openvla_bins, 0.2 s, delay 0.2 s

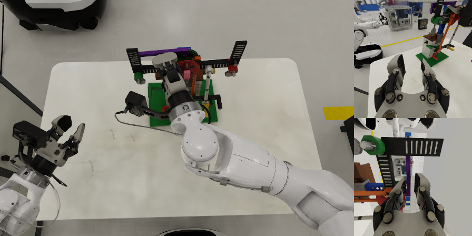R -35 -145 647, -34 -86 37, -2 -39 -92, 20. L -269 14 686, 45 -80 39, 89 42 -18, 40. Camera 897, 0 -39 -92

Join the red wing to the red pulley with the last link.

138 143 126 127 127 129 42 128 128 128 128 128 128 82
